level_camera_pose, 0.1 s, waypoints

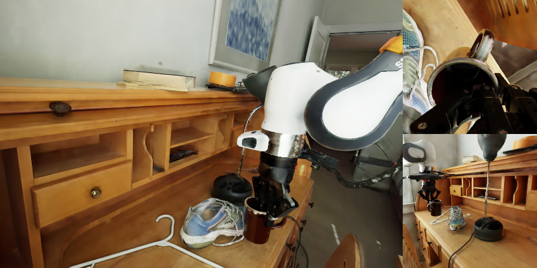R 183 298 400, 3 100 -1, 31 -2 -95, 8. Camera 456, 3 26 97, 100 -10 0
R546575350503600499531498405008

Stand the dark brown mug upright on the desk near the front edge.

R546582350500600500541500409000
